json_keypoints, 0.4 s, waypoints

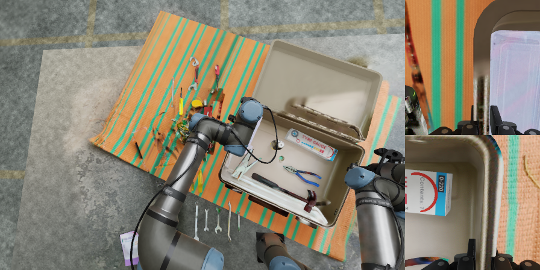R 409 -640 114, 0 1 -100, -38 -93 -1, 16. L 635 -121 120, 8 -3 -100, -38 -93 0, 16. Camera 461 -1 981, 13 8 -99, 1 -100 -8
{"right": {"points": [408.7, -642.0, 234.2, 415.9, -623.9, 114.4, 402.4, -656.9, 113.9]}, "left": {"points": [625.9, -117.3, 239.5, 628.2, -137.3, 119.9, 641.7, -104.4, 119.9]}}

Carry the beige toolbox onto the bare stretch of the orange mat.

{"right": {"points": [410.9, -645.2, 231.6, 415.5, -635.3, 111.7, 407.9, -653.9, 111.5]}, "left": {"points": [628.5, -116.6, 234.1, 634.0, -128.9, 114.4, 641.6, -110.4, 114.5]}}
